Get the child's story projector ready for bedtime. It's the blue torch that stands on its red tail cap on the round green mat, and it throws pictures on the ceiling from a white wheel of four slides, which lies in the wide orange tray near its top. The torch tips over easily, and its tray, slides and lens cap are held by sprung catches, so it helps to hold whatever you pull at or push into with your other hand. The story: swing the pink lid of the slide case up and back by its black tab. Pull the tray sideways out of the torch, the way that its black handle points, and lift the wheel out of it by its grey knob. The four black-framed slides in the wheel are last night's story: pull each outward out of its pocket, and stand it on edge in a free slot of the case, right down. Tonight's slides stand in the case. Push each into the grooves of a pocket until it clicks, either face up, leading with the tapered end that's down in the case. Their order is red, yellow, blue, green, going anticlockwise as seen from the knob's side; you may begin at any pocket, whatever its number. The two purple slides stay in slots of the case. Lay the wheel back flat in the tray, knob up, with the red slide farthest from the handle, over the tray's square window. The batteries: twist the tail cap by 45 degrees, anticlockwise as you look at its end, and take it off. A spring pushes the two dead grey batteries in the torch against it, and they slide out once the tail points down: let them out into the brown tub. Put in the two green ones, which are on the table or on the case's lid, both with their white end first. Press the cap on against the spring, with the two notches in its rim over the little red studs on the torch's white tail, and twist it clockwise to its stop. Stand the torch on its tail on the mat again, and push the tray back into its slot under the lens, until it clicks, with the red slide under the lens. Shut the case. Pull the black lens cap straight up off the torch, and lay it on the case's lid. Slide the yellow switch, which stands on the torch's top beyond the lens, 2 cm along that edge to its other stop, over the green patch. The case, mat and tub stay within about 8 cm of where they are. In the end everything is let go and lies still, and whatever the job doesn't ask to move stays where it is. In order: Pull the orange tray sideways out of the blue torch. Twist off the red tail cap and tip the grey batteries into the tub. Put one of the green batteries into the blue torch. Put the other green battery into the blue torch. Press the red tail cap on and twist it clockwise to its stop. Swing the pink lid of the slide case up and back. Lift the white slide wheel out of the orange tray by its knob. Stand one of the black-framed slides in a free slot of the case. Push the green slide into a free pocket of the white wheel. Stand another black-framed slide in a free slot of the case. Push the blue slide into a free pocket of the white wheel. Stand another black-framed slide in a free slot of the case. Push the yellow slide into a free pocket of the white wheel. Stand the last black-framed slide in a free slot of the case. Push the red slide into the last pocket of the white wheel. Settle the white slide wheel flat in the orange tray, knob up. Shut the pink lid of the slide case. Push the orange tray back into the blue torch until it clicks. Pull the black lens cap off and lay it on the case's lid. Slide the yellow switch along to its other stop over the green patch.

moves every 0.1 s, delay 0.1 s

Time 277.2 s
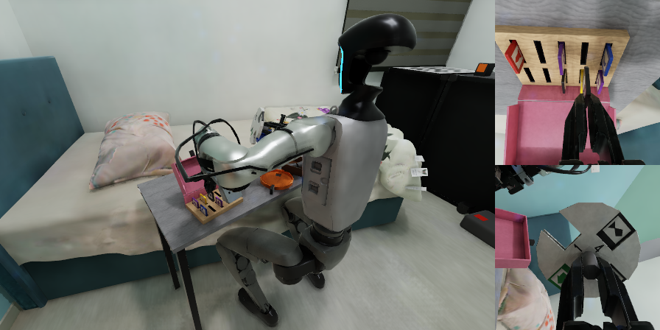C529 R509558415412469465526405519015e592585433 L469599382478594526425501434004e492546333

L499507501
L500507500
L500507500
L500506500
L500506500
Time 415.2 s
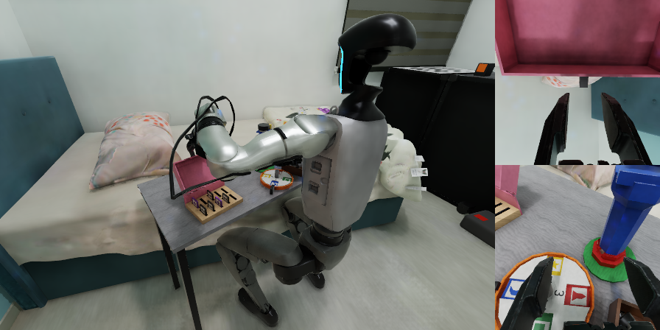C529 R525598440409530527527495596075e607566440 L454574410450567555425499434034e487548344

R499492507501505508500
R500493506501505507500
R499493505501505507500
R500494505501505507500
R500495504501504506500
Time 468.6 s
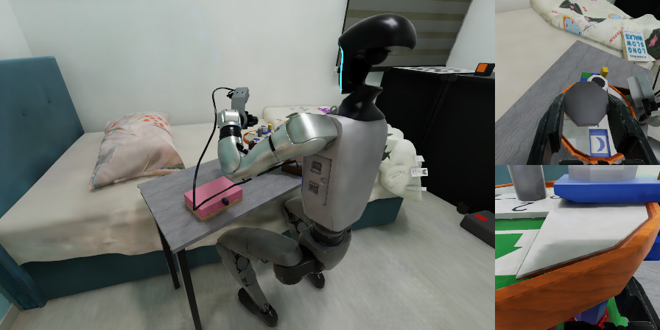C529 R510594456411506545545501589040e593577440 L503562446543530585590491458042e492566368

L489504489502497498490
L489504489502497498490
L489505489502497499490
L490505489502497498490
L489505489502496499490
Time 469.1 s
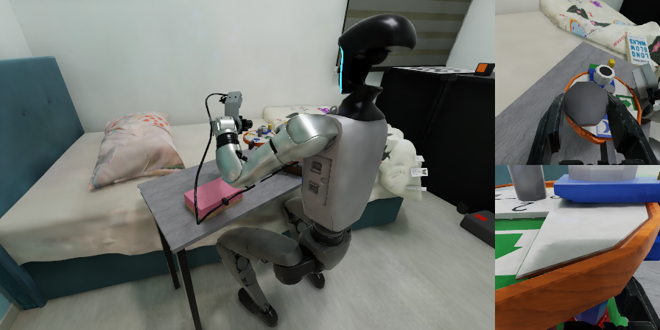C529 R510594456411506545545501589040e593577440 L498564442539526588592489463042e492568363

L489505489501496499490
L492504491
L493505491501498499490
L492507490501497499490
L490509488500496499490
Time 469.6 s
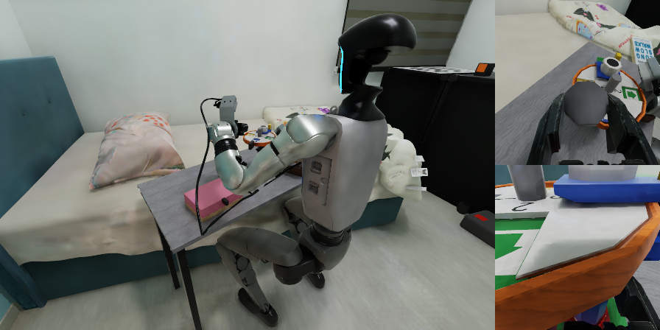C529 R510594456411506545545501589040e593577440 L493566438535524591594488467042e493570358

L490508488500496500490
L490508488500496500490
L490508488500496500490
L490508488500495501490
L492506491500496501490
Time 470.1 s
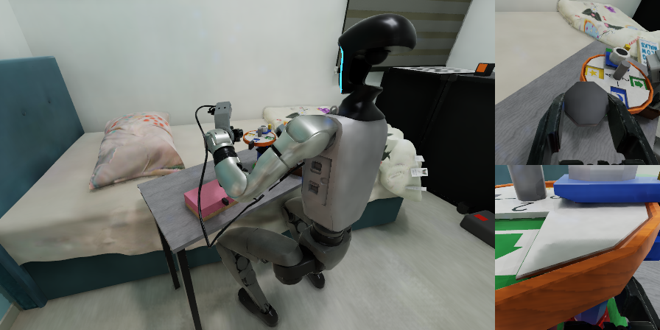C529 R510594456411506545545501589040e593577440 L489569433529524593595486473042e495571353

L493507491499496501490
L491509490498496501490
L490511488498495501490
L490511487498495501490
L490511487499495501490
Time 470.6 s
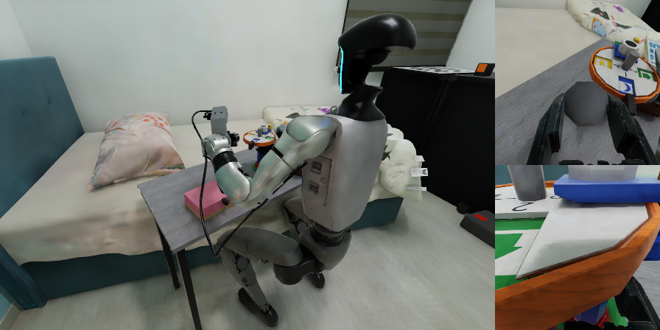C529 R510594456411506545545501589040e593577440 L485572429524525594597486479042e496572349

L490510487499495501490
L490510488499496501490
L493509491498497501490
L493509490498496501490
L492512488497495501490
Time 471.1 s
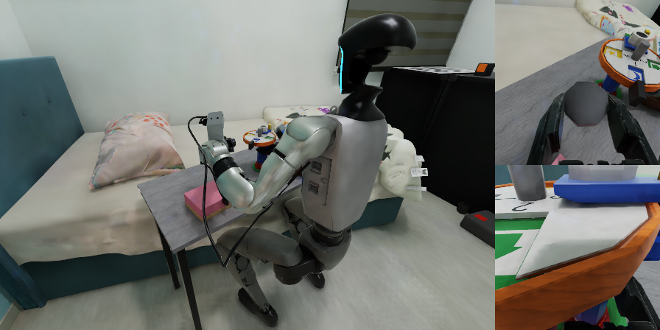C529 R510594456411506545545501589040e593577440 L482575425518526595598486485042e498573345

L491512486497495501490
L491511486498495502490
L491511486498495502490
L491511486497495502490
L492511487497495501490
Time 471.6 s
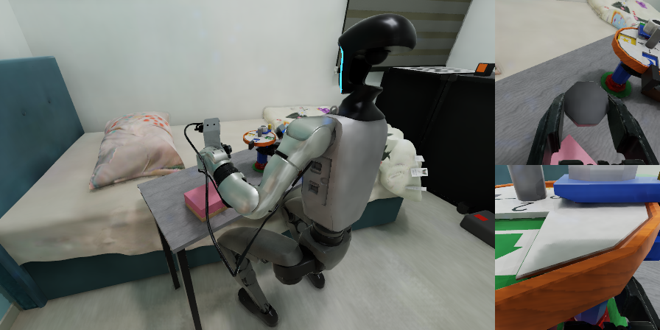C529 R510594456411506545545501589040e593577440 L478579420511529595599487493042e501573341

L494510489498496501490
L494509489498496501490
L493510488497496501490
L492512485496495501490
L491513484496494501490
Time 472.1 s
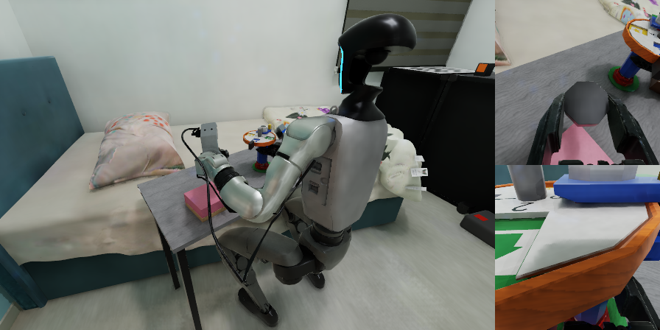C529 R510594456411506545545501589040e593577440 L475582416505531595599488498042e502573338

L491513484497494501490
L491512485497494502490
L491513485497494501490
L493511488497495501490
L494511487497496501490
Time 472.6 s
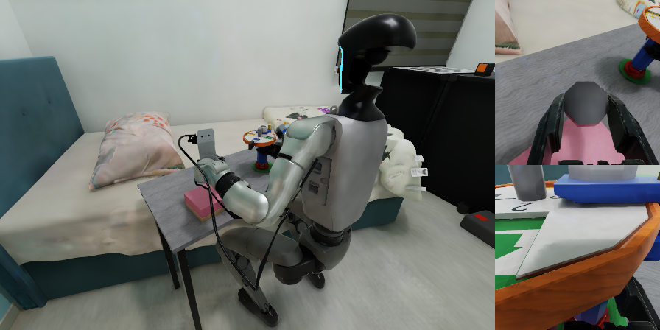C529 R510594456411506545545501589040e593577440 L472585411498534594599490506042e505573335

L494512485496495501490
L493513483496494501490
L492513483496494501490
L493512484496494501490
L492512483496494501490
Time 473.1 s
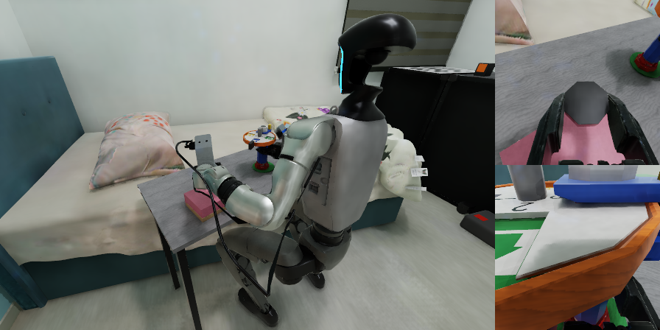C529 R510594456411506545545501589040e593577440 L469589405491538592599492513042e507573333

L493513483496495501490
L494511486497496501490
L495511487496496501490
L496510486496496500490
L496510486496496500490
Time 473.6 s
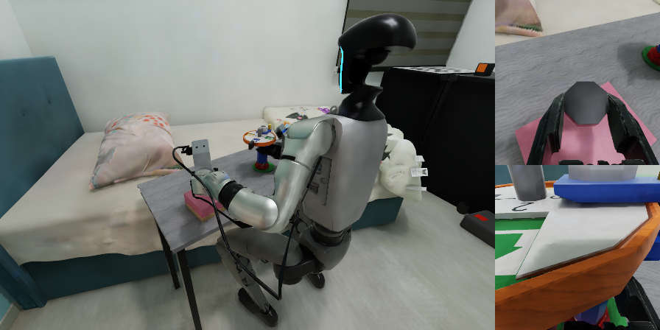C529 R510594456411506545545501589040e593577440 L466592401486540590598494518042e508573331

L496509487497496501490
L496510488497496501490
L497510488497496501490
L497509488497496500490
L498508489497497500490
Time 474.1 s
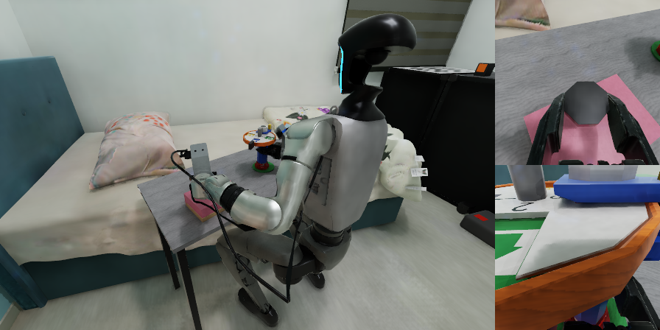C529 R510594456411506545545501589040e593577440 L465593398481542589597496522042e510573330

L498508490497497500490
L498508490497497500490
L499508490497497500490
L499508490497498500490
L499508491497498500490
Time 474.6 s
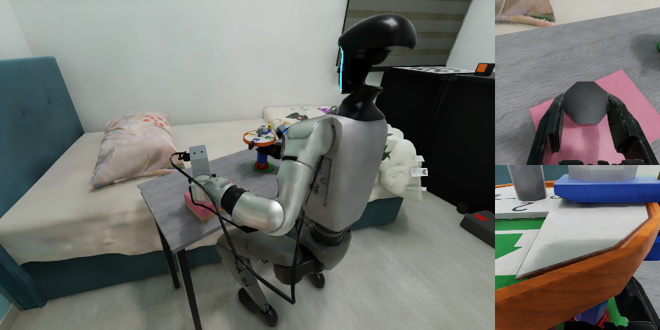C529 R510594456411506545545501589040e593577440 L464594396479543588597497525042e510573329

L499507492497498500490
L499507491497498500490
L500507491497498500490
L500507491498498500490
L500507492498498500490
